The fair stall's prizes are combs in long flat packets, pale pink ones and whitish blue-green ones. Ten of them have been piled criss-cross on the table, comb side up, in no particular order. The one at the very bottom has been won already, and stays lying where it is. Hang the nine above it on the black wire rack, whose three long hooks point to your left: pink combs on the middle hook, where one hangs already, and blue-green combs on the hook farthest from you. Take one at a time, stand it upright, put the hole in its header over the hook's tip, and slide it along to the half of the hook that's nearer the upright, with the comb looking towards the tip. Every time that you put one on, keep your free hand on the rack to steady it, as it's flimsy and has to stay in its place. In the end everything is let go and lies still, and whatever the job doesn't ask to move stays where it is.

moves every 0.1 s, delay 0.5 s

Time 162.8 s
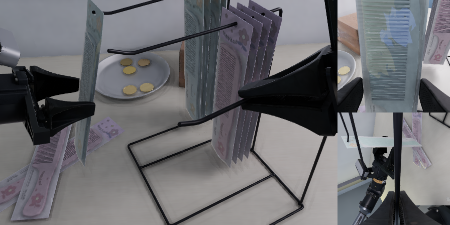C544 R514547298422546542527586456004 L463574335582534547550500413060

hold
hold
L504500503501501498500
L508502505502501497500
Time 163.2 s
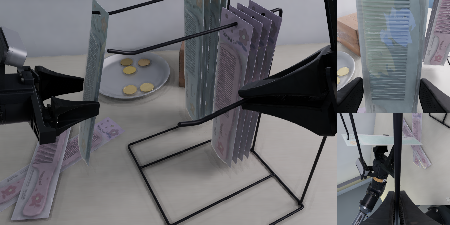C544 R514547298422546542527586456004 L465574336582534547550500413060

L512502507503501496500
L515502506503501496500
L517500507503501495500
L518499508503502495500
L523498511503502494500
L527498513504502493500
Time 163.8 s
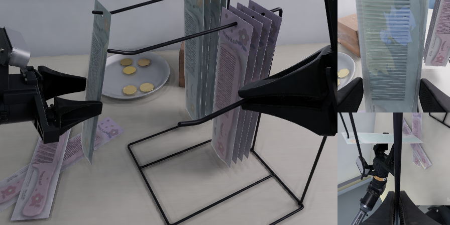C544 R514547298422546542527586456004 L466575337582533547549501413060

L534497515504502491500
L538496517505502490500
L531496514504502492500
L531496514504502492500
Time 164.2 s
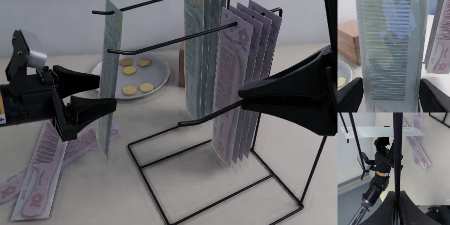C544 R514547298422546542527586456004 L472576341584527547549501413060

L532495515505503492500
L530495514504502493500
L527494512503502494500
L524494510503502495500
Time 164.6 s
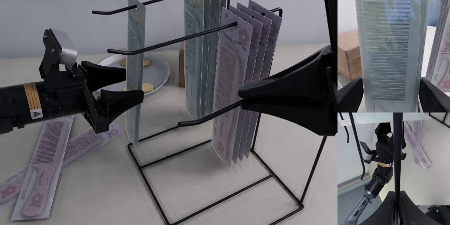C544 R514547298422546542527586456004 L482576345586519546547500412060

L521495509502502495500
L517495507502502496500
L514495505501501496500
L512495503501501497500
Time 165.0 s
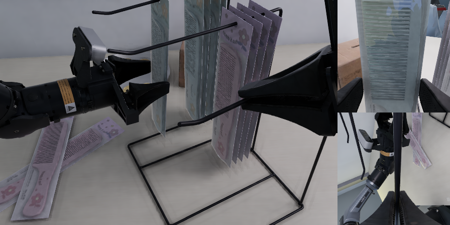C544 R514547298422546542527586456004 L493576351589511545545501411060

L510495503501501497500
L509495503
L509495503
L509496503
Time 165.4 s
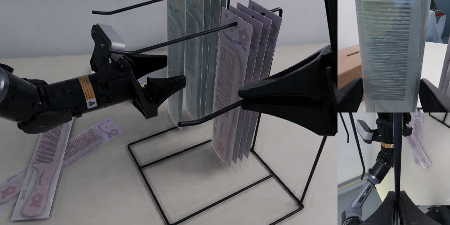C544 R514547298422546542527586456004 L498576354589507544544501410060

L507497502
L504498501
L501498500
L500498500
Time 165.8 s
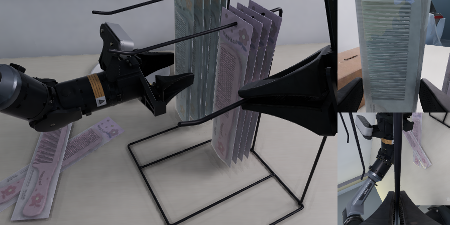C544 R514547298422546542527586456004 L501576355590505544544502410060

L500497500
L501498500
L500498500
hold
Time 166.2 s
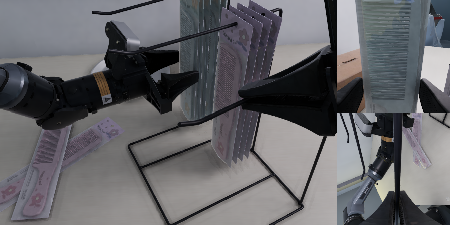C544 R514547298422546542527586456004 L503575356590505544544502410060

hold
hold
L500499499501501500514
L500499499501501500514
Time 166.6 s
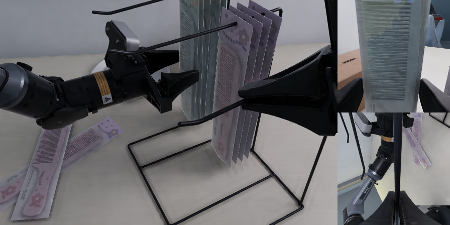C544 R514547298422546542527586456004 L503575356590504544544501410060

L488500494497497502509
L475502488494494505500
L463504484491490508500
L456507485490487510500
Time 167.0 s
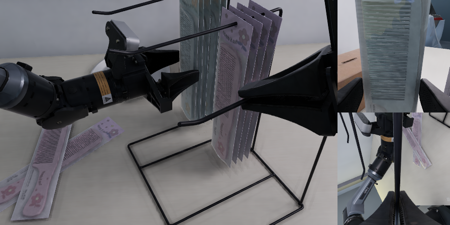C544 R514547298422546542527586456004 L503575356590504544544501410065

L460508489490487509500
L460509489490486509500
L458511489490485510500
L462511490491486508500
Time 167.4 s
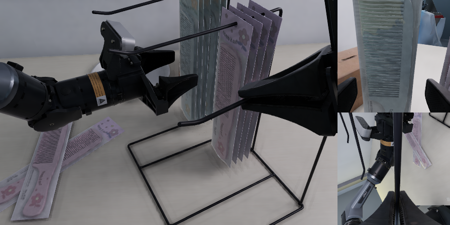C544 R514547298422546542527586456004 L500575353589508545546500411073

L460512491491485509500
L458513491490484510500
L464512492491487509500
L462514492490486510500
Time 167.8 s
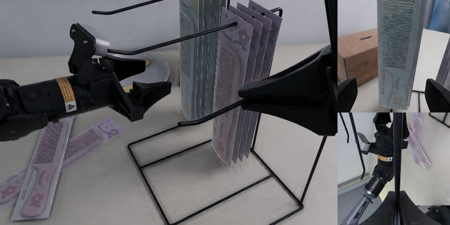C544 R514547298422546542527586456004 L487576348579523556559497419073

L459516491489485510500
L467514493491487508500
L465516493489486508500
L462517492488485509500
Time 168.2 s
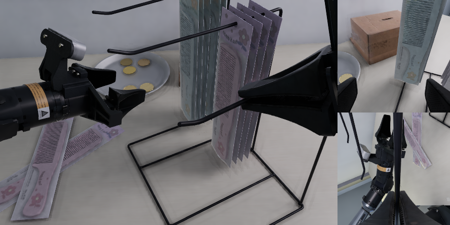C544 R514547298422546542527586456004 L477578346569534564569496428073

L457520491485482510500
L456522491483481510500
L459523492481481510500
L461522492481482509500
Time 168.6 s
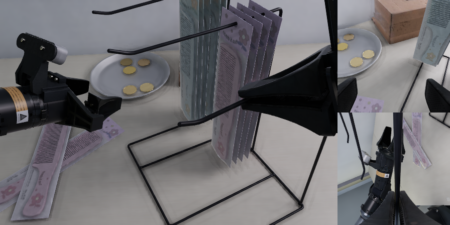C544 R514547298422546542527586456004 L465581344554547570580497440073

L465518495481482508500
L468516496481482507500
L472516497480483506500
L475518496480484505500
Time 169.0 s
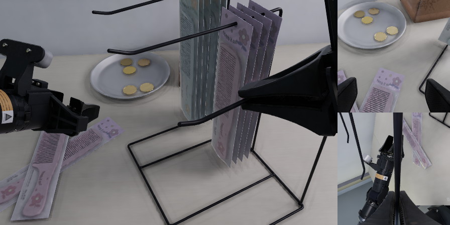C544 R514547298422546542527586456004 L454586342537562570589498454073

L482517495484489503500
L485516495484490503500
L487515496485491502500
L488514496485491503500
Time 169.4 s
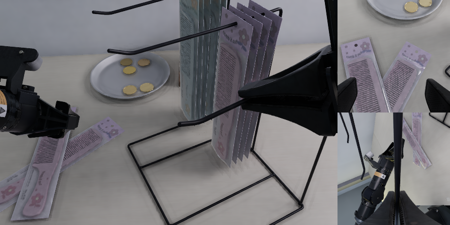C544 R514547298422546542527586456004 L444591341518577561596499473073

L489514495485492502500
L490514495485492502500
L491514495485492501500
L493512495488494501500
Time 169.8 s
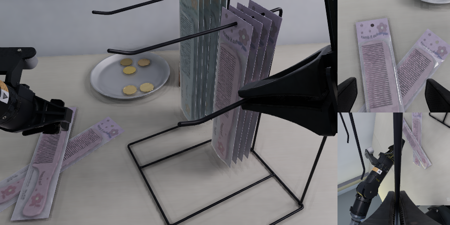C544 R514547298422546542527586456004 L439594341508587549599499487073

L494511495488494501500
L495511495487494501500
L496509496489495501500
L496507495493497500500
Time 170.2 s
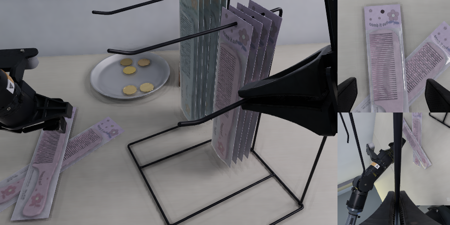C544 R514547298422546542527586456004 L436597341502593537600499496073

L497506496496499500500
L497505496497499500500
L497505496
L497505496
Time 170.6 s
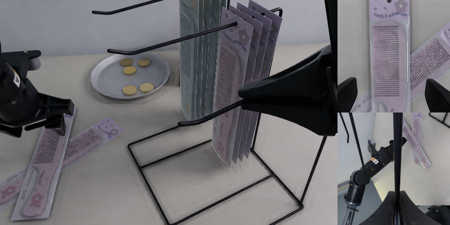C544 R514547298422546542527586456004 L436599341500596526600500502073

L497504497
L498503498
L499502499
hold
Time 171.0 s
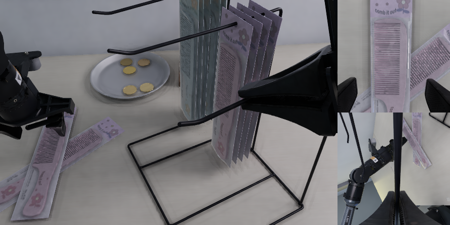C544 R514547298422546542527586456004 L435600340499597524600500504073

hold
hold
hold
L501506497495500500500
